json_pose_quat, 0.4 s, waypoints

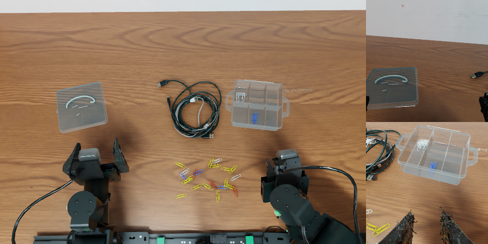R 200 -168 140, 84 10 -53, 15 -99 5, 18. L 240 270 166, 99 11 -13, 12 -99 2, 86. Camera 41 30 897, 34 3 -94, 1 -100 -3
{"right": {"position": [0.200, -0.168, 0.140], "rotation": [0.014, -0.871, -0.080, -0.485], "gripper": 0.018}, "left": {"position": [0.240, 0.270, 0.166], "rotation": [0.029, -0.750, -0.051, -0.659], "gripper": 0.086}}

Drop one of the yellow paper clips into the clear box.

{"right": {"position": [0.161, -0.099, 0.110], "rotation": [0.005, -0.955, 0.010, -0.297]}}
